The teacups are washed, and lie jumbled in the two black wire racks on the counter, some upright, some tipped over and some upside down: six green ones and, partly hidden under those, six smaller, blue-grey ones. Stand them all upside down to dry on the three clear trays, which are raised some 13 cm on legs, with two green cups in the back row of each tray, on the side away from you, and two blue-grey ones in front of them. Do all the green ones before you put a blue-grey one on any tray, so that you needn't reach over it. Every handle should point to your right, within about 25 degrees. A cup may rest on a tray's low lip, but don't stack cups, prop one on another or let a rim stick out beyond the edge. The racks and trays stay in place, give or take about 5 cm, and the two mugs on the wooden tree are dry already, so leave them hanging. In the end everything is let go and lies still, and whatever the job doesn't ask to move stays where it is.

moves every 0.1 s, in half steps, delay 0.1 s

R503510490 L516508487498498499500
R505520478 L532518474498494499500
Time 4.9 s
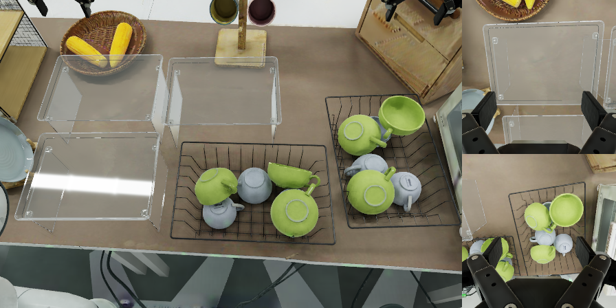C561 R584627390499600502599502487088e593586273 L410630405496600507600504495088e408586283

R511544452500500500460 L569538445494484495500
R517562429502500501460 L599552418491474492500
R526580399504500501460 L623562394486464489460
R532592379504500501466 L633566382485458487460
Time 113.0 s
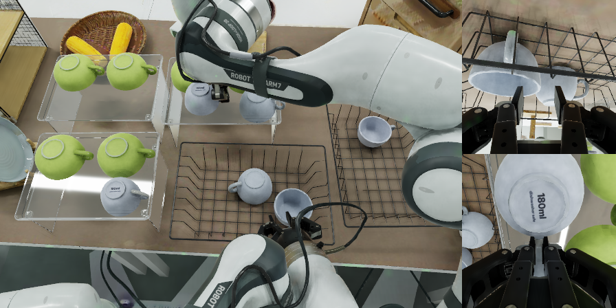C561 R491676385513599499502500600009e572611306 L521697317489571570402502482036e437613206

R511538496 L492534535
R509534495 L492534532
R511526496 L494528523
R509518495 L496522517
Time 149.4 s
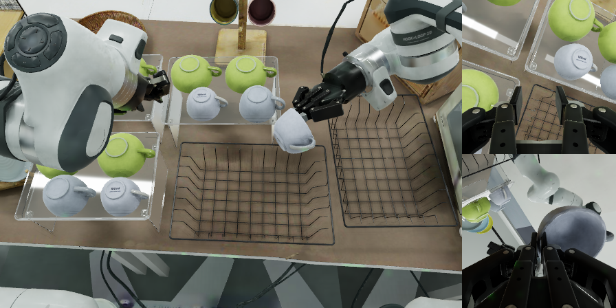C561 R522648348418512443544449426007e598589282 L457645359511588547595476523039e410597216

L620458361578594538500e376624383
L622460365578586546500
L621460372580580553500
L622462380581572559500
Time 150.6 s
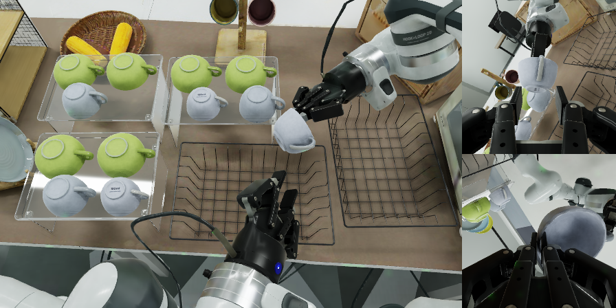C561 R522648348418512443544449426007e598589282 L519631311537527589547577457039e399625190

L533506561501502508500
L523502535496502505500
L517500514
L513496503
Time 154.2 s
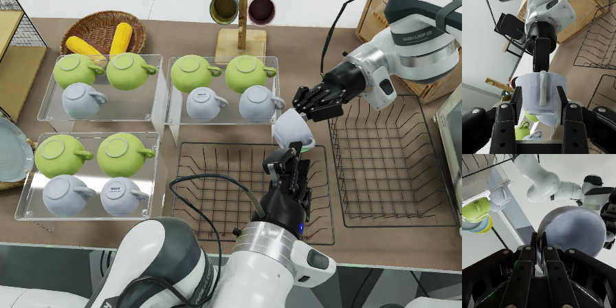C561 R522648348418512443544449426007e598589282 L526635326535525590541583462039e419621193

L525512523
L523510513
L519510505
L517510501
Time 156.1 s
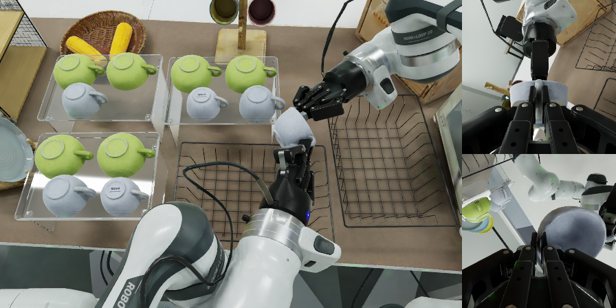C561 R523648348418512444543448426007e599589282 L529637331535524590539584462008e425620195

R498502496 L504500498
R498502496 L504500498
R498502496 L504500498
R498502496 L504500498
R498502496 L504500498
R498502496 L504500498
R498502496 L504500498
L504498498
L504498498
R498500496502500501523 L504498498
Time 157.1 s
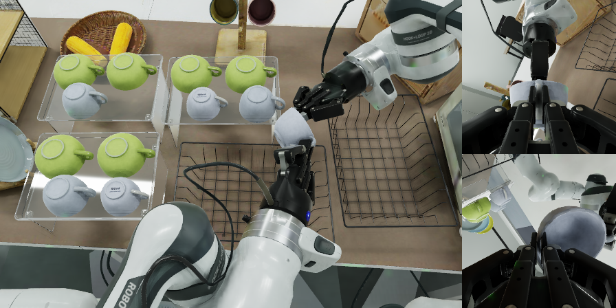C561 R523648348418512443544449426007e599590282 L529637331535524590539584462008e426620195

R498500496502500501523 L504498498
R498500496500500500523 L504498498
R500500500500500500512
hold
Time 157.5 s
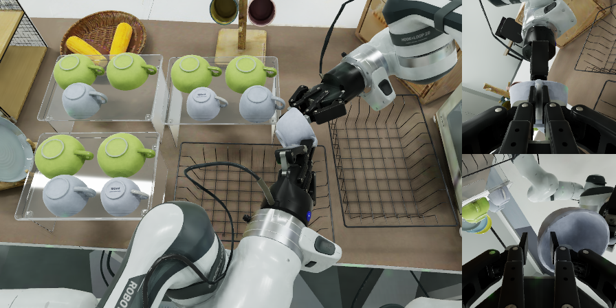C561 R522648347419512443545449426029e598590282 L530637331536524590540584462008e426620195

R505498504
R506498505
R506498505
R506498505 L496500499
R506498505 L496500499
R506500505 L496500499
R506500505 L496500499
R506500505 L496500499
R515498513 L496500499
R524496518 L496500499
R546492533 L484502492
R562490544 L473504483
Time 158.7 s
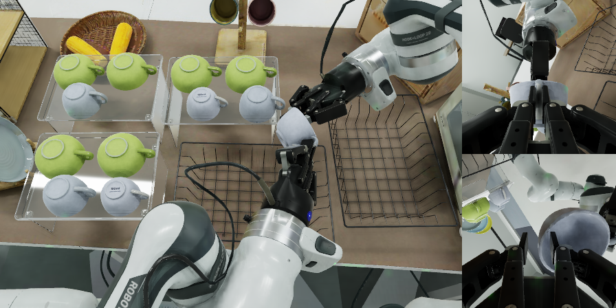C561 R523648348419512443544449426030e599590282 L530637331536523590540584462008e425620195

R572482554500500500540 L432510482496492515492
R575478559499500502540 L391516488490486531492
R565454556497500500540 L354520520480478553492
R556432551496498499540 L337526550470474568492
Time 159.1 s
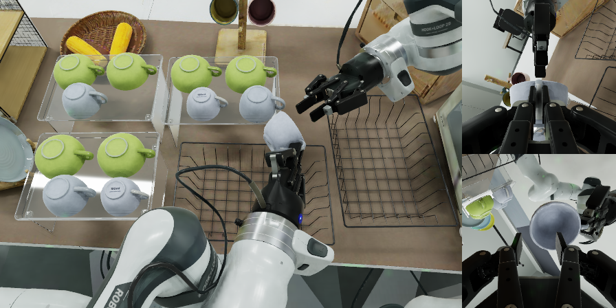C561 R533646353418512444544451425051e602591284 L522638330529528591535585462008e420619195

R539438540497498497530 L343536578455470577492
R527450530495498496517 L357546595445470579492
R516470521495498496505 L379544603435470579492
R510486516494498498500 L392540606429470576492
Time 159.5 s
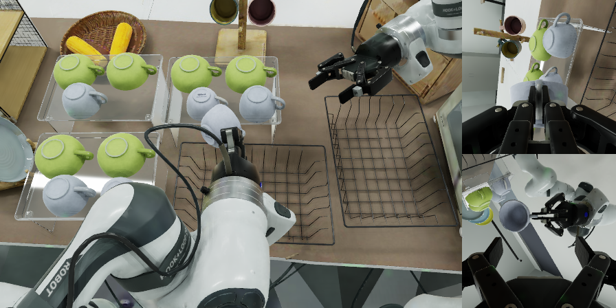C561 R538638357418512444544451425087e604592286 L495641339497550587513586451008e412609202

R507494514494500498500 L401534610426470571492
R505496512494500498500 L406532614423470566492
R505496512494500498500 L413532612423474559492
R505494512495500496500 L421534606424478551492
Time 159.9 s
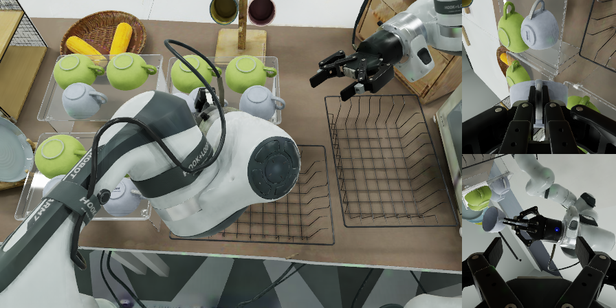C561 R539637358418512444545451425087e604592286 L476646354461568562498567426008e421595223

R505494512495500496500 L427534601428482544492
R505494512495500496500 L430534598430486538492
R504494511495500496500 L423540603429488532492
R504494511495500496500 L418546609429490527492
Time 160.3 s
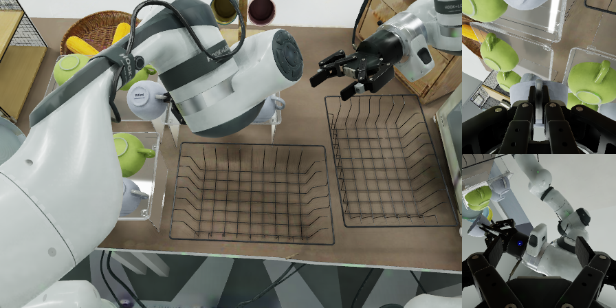C561 R539637358418512444545451425087e604592287 L460650369436570533496539408008e426587256

R505496509 L416568612429492520492
R504498508 L416590612433494512492
R505498507 L449604577451498506492e472564669
R503498505 L483604540466502503492e490550606
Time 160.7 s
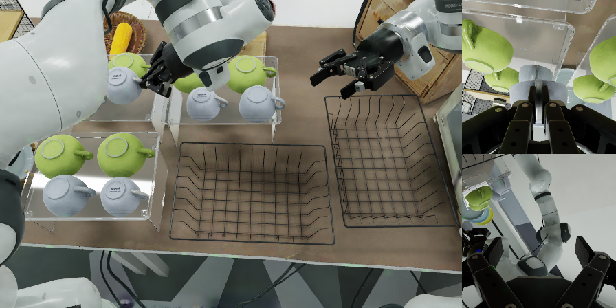C561 R539637358418512444544451425087e604593287 L443659385426567508500512401008e417590291

R503498505 L512572507480506502492
R503498505 L523536491489510504492
R503498505 L522504489496508505492
R503498505 L514492493499506504492
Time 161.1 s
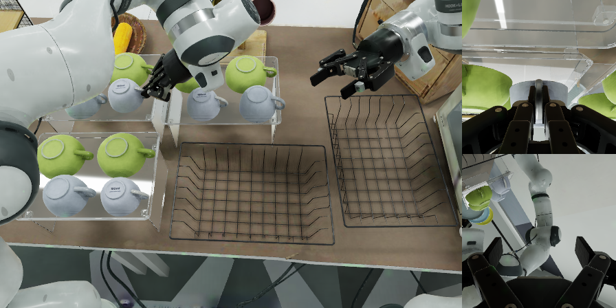C561 R539637358418512444544451425087e604593287 L442673389427568500501501400008e415596304

R503498505 L508490494499506504492
R502498504 L504490493497504503492
L502492494497504503492
L502492494497504503492
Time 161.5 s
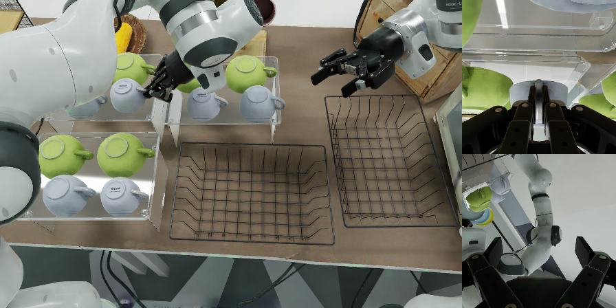C561 R539637359418512443544449426087e605593287 L442673389427568501500501400008e416596304

L504492493497504503492
L504490493497504503492
L505490494497504503492
L505490494497504503492
L504492493497504503492
L504492493497504503492
L504492493497504503492
L504492493497504503492
L504492493497504503492
L504492493497504503492
L502492494497504503492
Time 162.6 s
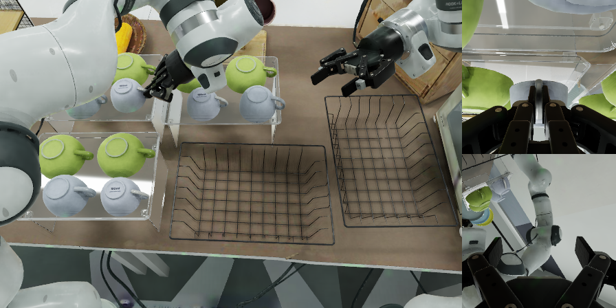C561 R539637359418512443544449426087e605593288 L443673389427568501500501400008e416596304

L499492494
L497492497
L494494498
L493494499
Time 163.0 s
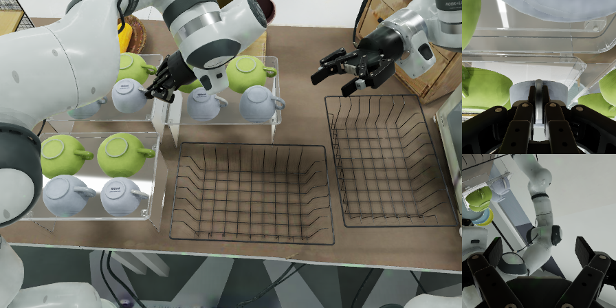C561 R539637359418512443544449426087e605593288 L444673388426568501499501400008e416596304

L493496499
L494496498
L496496499
L496496499
L496504499
L494514498
L494526498
L494536498
L496540499
L499542502
L502536504
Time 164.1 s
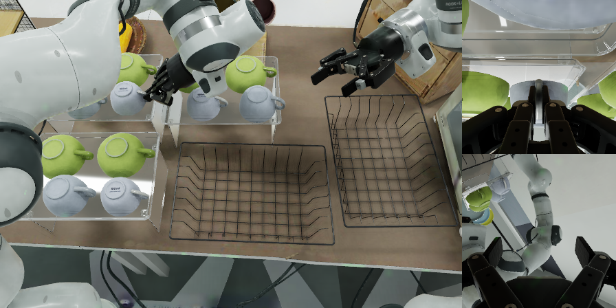C561 R539637359418512443544449426087e605593288 L442675387425567500499499400008e416596304

L505532507
L505526507
L505522507
L505520507503502500522
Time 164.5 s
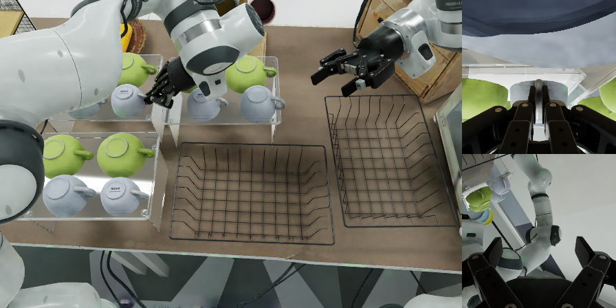C561 R539637359418512443544449426087e605593288 L442677387425566500499498400008e416597305

L504518508503502500522
L505518507504502498522
L505520504503502497512
L505520504
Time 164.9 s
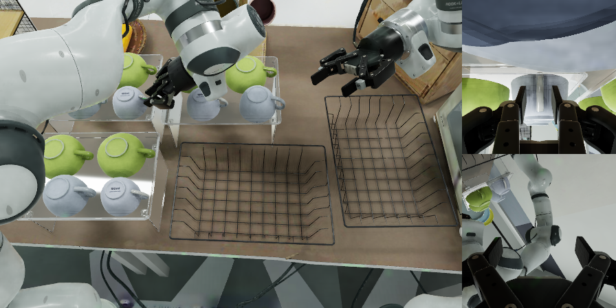C561 R539637359418512443544449426087e605593288 L442677387425566501498499400030e416597305

L503520503
L503520503
L503520503
L503520503
L503520503
L502518504
L500516503
L497510503
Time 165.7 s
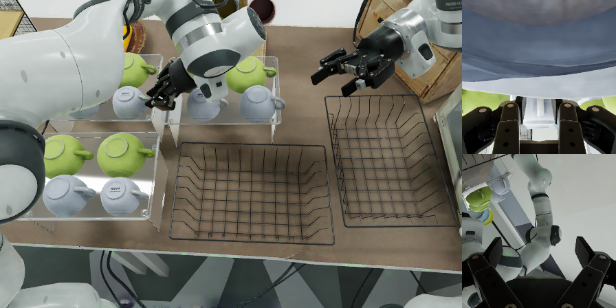C561 R539637359418512443544449426087e605593288 L443678388425566502497499400030e416597305

L507494504
L516482503
L532458503
L550434502
L550416499500498500540
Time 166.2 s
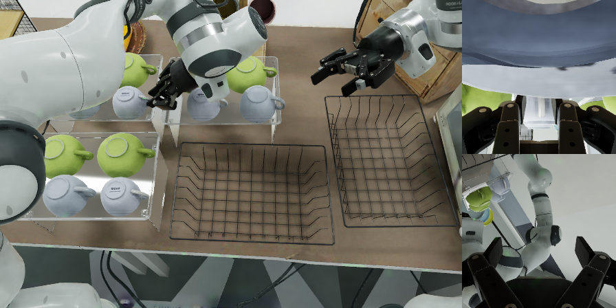C561 R539637359418512443544449426087e605593288 L445677388426567503497500400030e417597305

L544410497497498500540
L531410497494498501540
L521412499492498501540
L513432500492500501533
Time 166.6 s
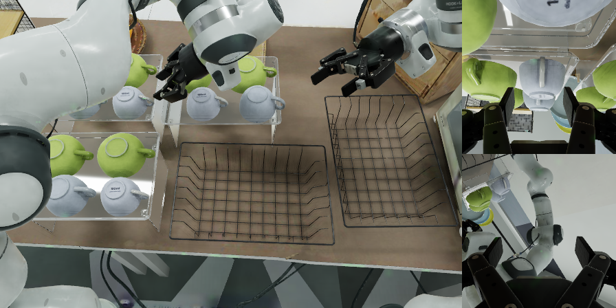C561 R539637359418512443544449426087e605593288 L451665388426567504497503400061e420597304

L510454500493500499521
L506476499493500499508
L503486497492500501500
L501490496492500501500
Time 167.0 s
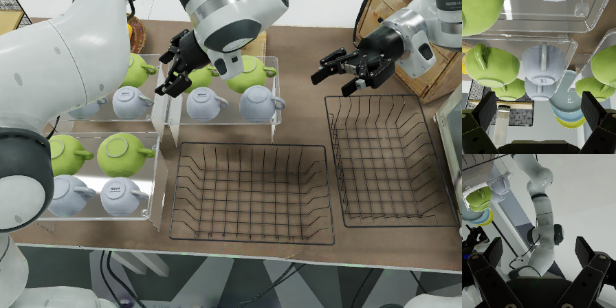C561 R539637359418512443544449426087e605593288 L452659388426567504498504400088e421597304

L501490496492500501500
L503492497492500501500
L503492497492500501500
L503492497492500501500
L503492497492500501500
L503492497492500501500
L504494498493500499500
L503496500
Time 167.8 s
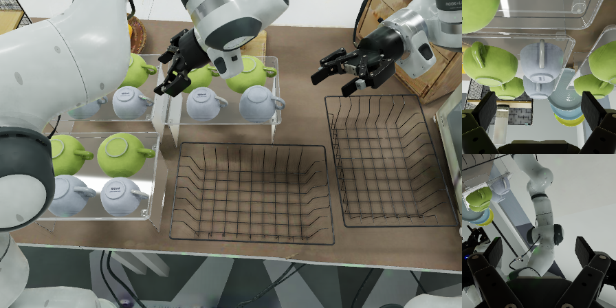C561 R539637359418512443544449426087e605593288 L452658388425566503498501400088e421597304

hold
hold
hold
hold
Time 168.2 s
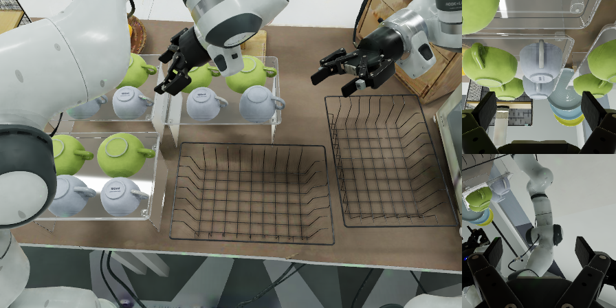C561 R539637359418512443544449426087e605593288 L452658388426567501498500400088e421598305

hold
hold
hold
hold
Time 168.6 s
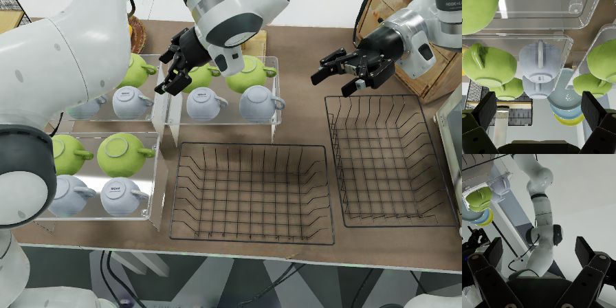C561 R539637359418512443544449426087e605593288 L452658388426567501498500400088e421598305

hold
hold
hold
hold
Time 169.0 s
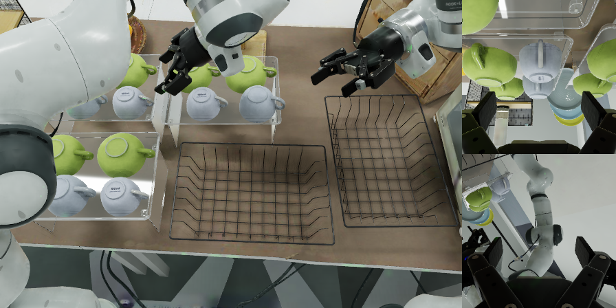C561 R539637359418512443544449426087e605593288 L452658388426567501498500400088e421598305

hold
hold
hold
hold
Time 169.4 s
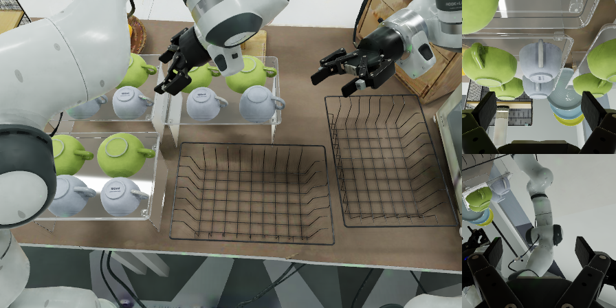C561 R539637359418512443544449426087e605593288 L452658388426567501498500400088e421598305

done
